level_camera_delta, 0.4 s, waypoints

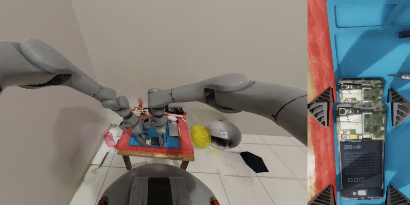R 57 643 439, 13 99 -1, 7 1 100, 77. L -49 642 446, 42 91 -3, 7 0 100, 77. Base. Camera 668, 0 59 81, 100 0 0

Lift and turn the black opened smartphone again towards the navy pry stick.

R498494503502499512501 L501497500500500513501 B500500501
